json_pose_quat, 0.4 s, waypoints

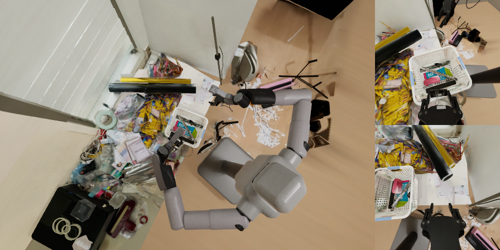R 509 -214 181, 55 16 -82, 26 -96 -1, 50. L 505 134 161, 7 -51 -86, -100 -9 -3, 56. Camera 395 158 1406, 10 -10 -99, -74 -68 0
{"right": {"position": [0.509, -0.214, 0.181], "rotation": [0.044, -0.946, -0.126, -0.296], "gripper": 0.050}, "left": {"position": [0.505, 0.134, 0.161], "rotation": [0.168, 0.708, -0.654, 0.205], "gripper": 0.056}}

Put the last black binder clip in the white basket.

{"right": {"position": [0.509, -0.214, 0.180]}, "left": {"position": [0.472, 0.038, 0.157], "rotation": [0.200, 0.622, -0.739, 0.164], "gripper": 0.015}}
